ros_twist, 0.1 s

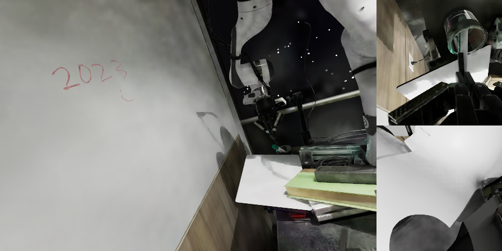R 311 -187 120, -1 58 -82, -96 22 17, 6. Camera 212 608 451, 50 -85 -19, -83 -40 -39

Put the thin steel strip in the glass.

twist: {linear: {x: -0.018, y: 0.000, z: -0.053}, angular: {x: 0.00, y: 0.00, z: 0.00}}
gripper: {position: 0.000}
